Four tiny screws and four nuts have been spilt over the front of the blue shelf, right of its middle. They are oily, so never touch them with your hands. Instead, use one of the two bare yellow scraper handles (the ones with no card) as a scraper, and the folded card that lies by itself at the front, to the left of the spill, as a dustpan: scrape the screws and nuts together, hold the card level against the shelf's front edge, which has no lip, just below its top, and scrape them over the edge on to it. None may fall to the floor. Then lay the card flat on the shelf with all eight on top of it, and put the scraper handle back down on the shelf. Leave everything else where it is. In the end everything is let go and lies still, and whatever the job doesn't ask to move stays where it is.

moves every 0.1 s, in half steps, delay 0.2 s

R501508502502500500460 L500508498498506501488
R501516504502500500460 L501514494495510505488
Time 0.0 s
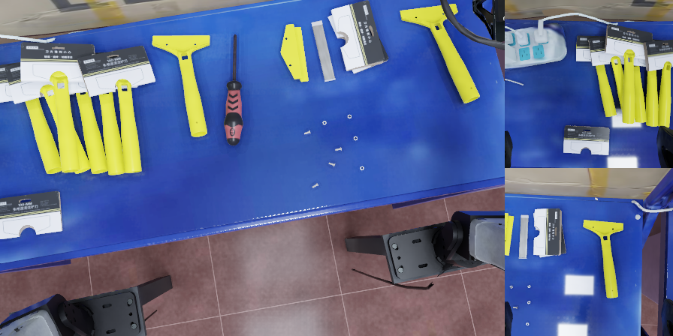C581 R577626325488588546597500525099 L405623287488588546598502522098

R503532511506498501477 L505534489487524509494
R504540515512498503500 L508546483483536512500
R507552522517496504500 L510558478477552519500
R505556530523494506500 L511564474474562522500
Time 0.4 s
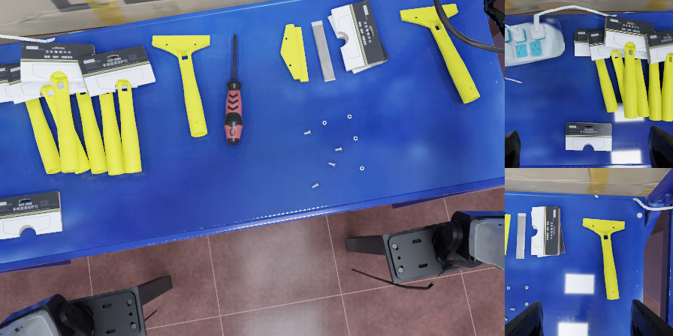C581 R578630325489589545597500524058 L406627286490590543599504516087

R505558538525492506500 L511568472473568526500
R503556546529490507500 L511570472471572526500
R502554550532490506500 L509568471473572528500
R502552550532488506500 L507568473473572528500
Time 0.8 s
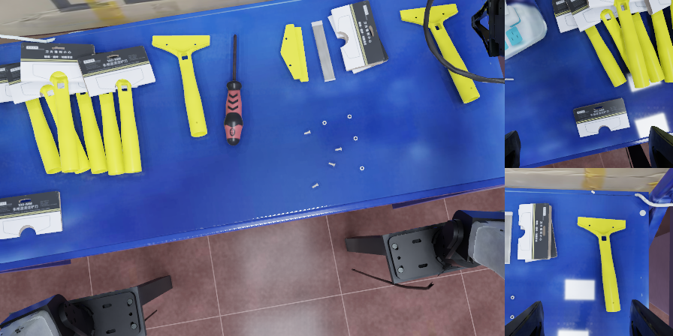C581 R580645327487586549597501524057 L408641281493596528598512483087

R502550550534488506500 L507568471471572528500
R502548550534490506500 L505568472471572526500
R502548550534490506500 L503568472471572526500
R502546550534488506500 L503570472471572526500
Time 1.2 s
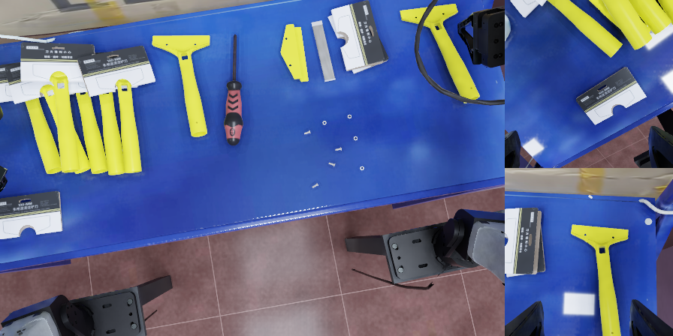C581 R581657331484582555596501526057 L410652277491598516586516452087

R504546552534490506500 L503570472471572526500
R504552552532488506500 L503568472471572526500
R500552549530488505500 L500568473471570526500
R503546548530490503500 L500568473471568526500
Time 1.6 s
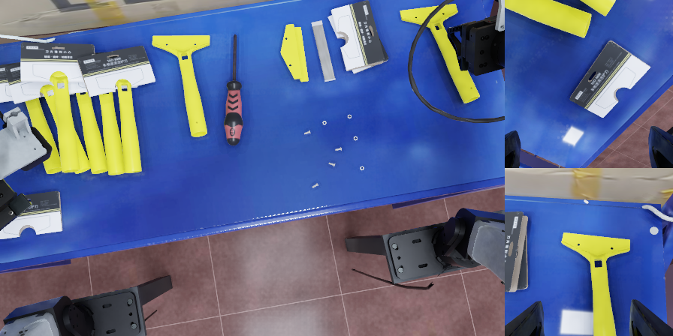C581 R582671336480575563596502529057 L412666272483599503558512419087

R500532543528490503500 L499564477473560524500
R501522539526492502500 L500560482476554521500
R498512533522492501500 L500552490482540516500
R496508526518494500500 L504550493486528513500
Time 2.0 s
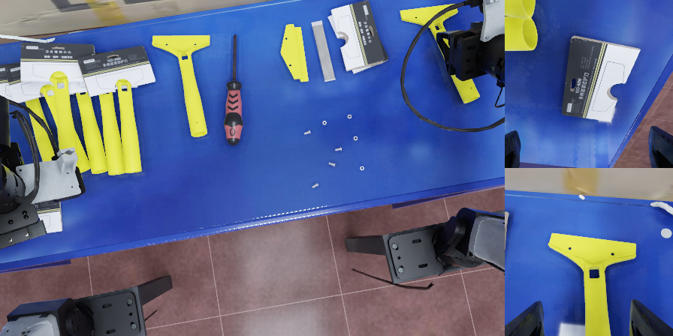C581 R583682340477570567595501531057 L414677268472596496528504404087

R495506519514494501500 L505540497492516508500
R495508513510494500500 L507534498495508505500
R494508509506494501500 L505524497
R495506505504496501500 L503520495
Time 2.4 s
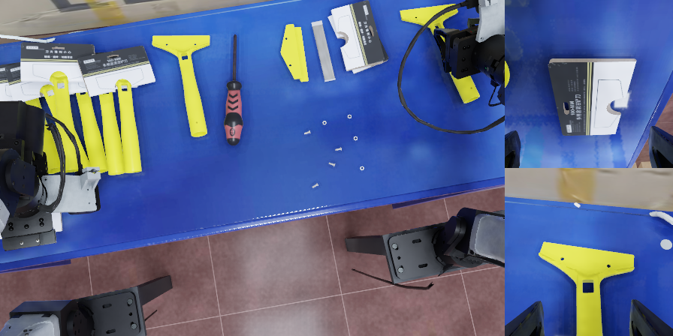C581 R583684342477567571595499531057 L415684268468595495517501402087

R493504502504496501500 L502512492
R494502501503496503500 L500508490
R494504499 L499504487
R494502499 L499504485493498502500
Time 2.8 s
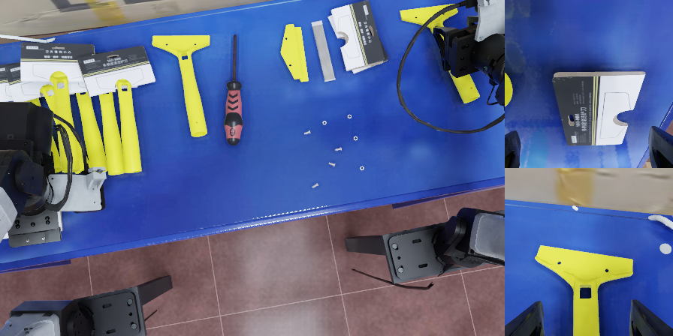C581 R584684343477566572595498531057 L416686269468595497516502401087

R492504498 L499504485493498502500
R492504498 L499504485493498502500
R494504499 L497504485493498502500
R494504499 L498504483493498502500
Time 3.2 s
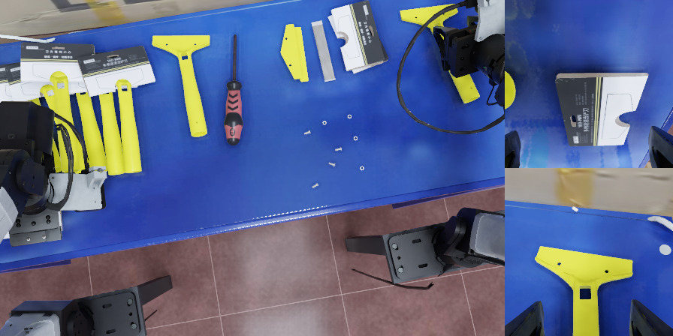C581 R584684344477565572595498531057 L416686270467595497516502401087

R492504498 L498504483494498501500
R492504498 L500504484494498501500
R492504498 L500502484494500501500
R492504498 L500502484494500501500
R494504499 L500502484494498501500
R492504498 L500502484494498501500
R495504497 L500502484494500501500
R495502497 L500502484494500501500
R494502499 L500502484494498501500
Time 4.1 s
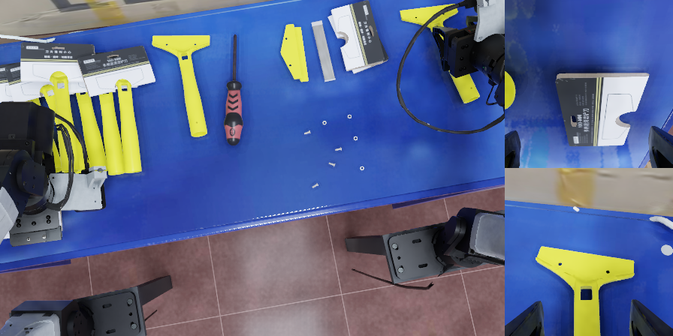C581 R583684344477565572595499532057 L416686270467594497516503401087

R496500499 L500502484494498501500
R496500499 L500502484494498501500
R496502499 L500502484494500501500
R496502499 L500502484494500501500
R496500499 L499502485494500501500
R496502499 L499500487494498501500
R496502499 L499500487494500501500
R496502499 L499500487494500501500
R496506501 L501506486494498501500
R495512503 L501510486494498501500
R497516505 L502514484494498501500
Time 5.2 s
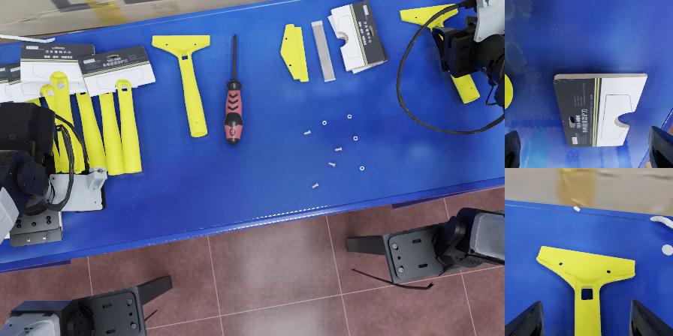C581 R583685344476565572595499532057 L416687269467594497516502401087

R496518507 L503518486
R496514507 L503516488
R496512507502496500500 L504516491
R496510509 L504516491
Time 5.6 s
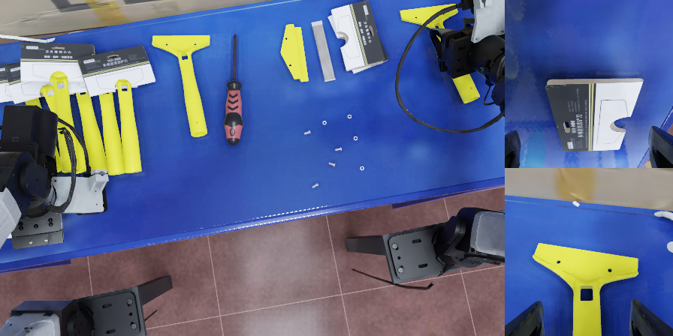C581 R583687344476566572595499532057 L416688268467594496516501401087

R496510509 L504516491
R496512507 L502516490
R498512508 L502516492
R497510505 L502514492
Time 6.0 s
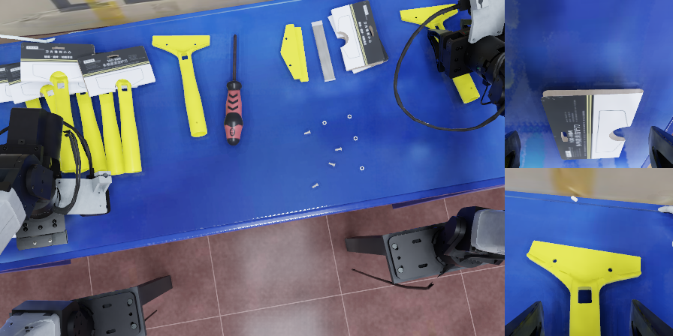C581 R583690345476566571595500532057 L416690268467594496516501401087

R495512503 L502514492
R496514501 L500514492
R498514501 L500514492
R498516501 L500514492
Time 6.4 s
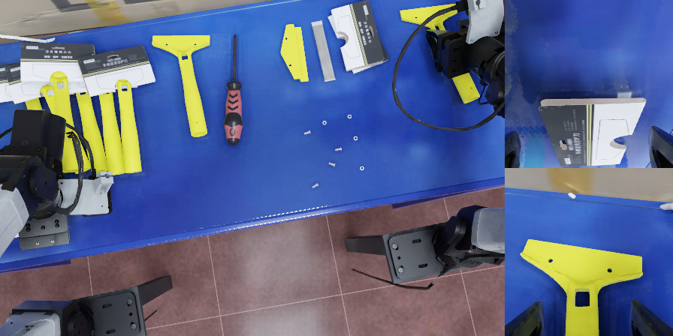C581 R583692346476566572595500532057 L416692268467594496516501401087

R497514503 L500514492
R495510503 L500512492
R496506501 L500514490
R496500501 L500514492
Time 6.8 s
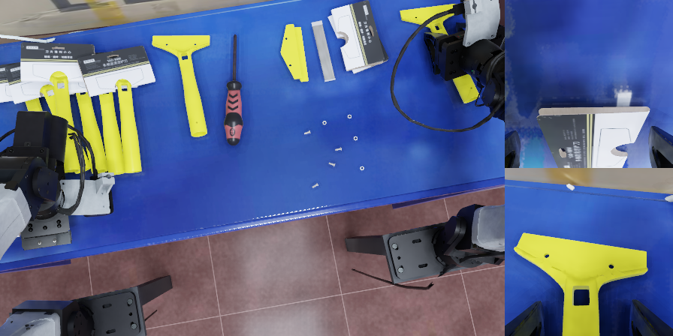C581 R583695346476566571595500532057 L416694268467594496516501401087

L500514490
L500514492
R496502499 L500514492
R496502499 L500516490
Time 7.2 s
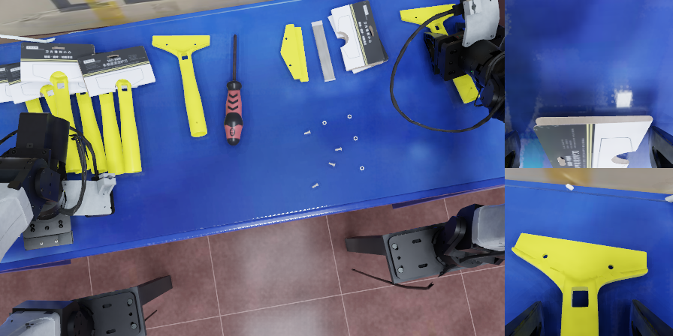C581 R583695346476565572595499532057 L416695268467594496516501401087

R500500500500500500500 L500500500500500500500
hold
L500498500
L502496500
L502494500
L502496500
hold
L502498500
R500500500500500500460 L502498500500500500460
R500500500500500500460 L502498500500500500460
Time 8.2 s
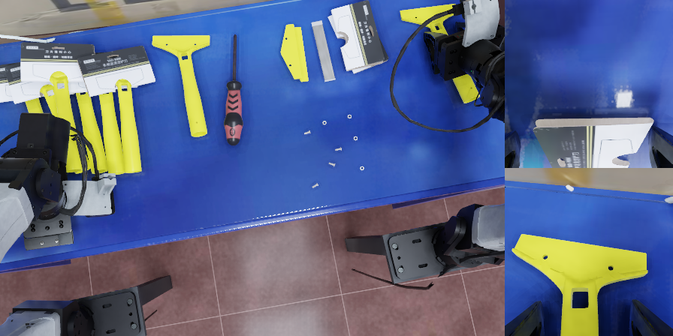C581 R583695346476565572595499532057 L416695268467594496516501401087

R500500500500500500462 L502498500500500500460
R500500500500500500478 L502498500500500500460
R500500500500500500478 L502498500500500500460
R500500500500500500478 L502498500500500500460
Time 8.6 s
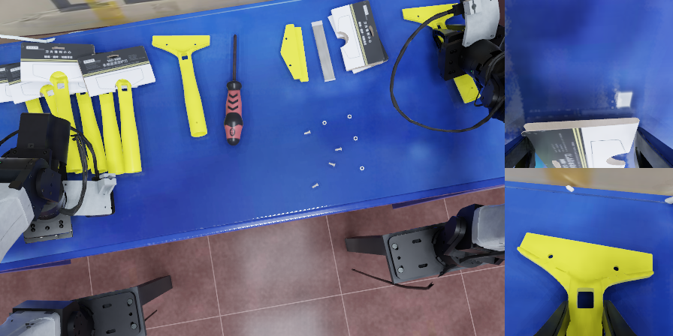C581 R583695346476565572595499533023 L416695268467594496516501401067

R500488500 L500488500
R500476500 L500478500
R499452496499496498490 L511462497500504500490
R499428494499492496490 L522448493500508500490
R496424483495478486490 L557452479498522500490
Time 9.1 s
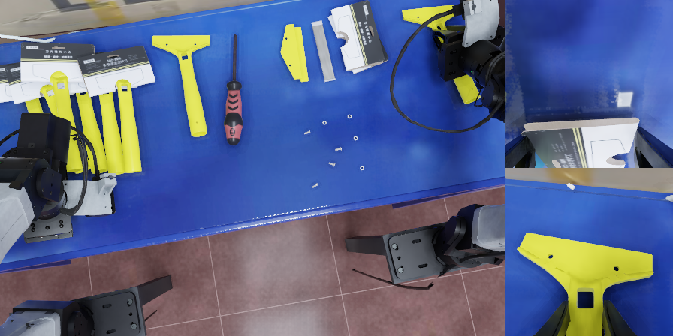C581 R583695345476566571595500533023 L417695268467594496515502401067

R490438467488464481490 L583464463496534501490
R483468442478452474490 L609480448493544502490
R481488425470444470490 L618490440493546502490
R477492418468438470490 L618496436491544504490
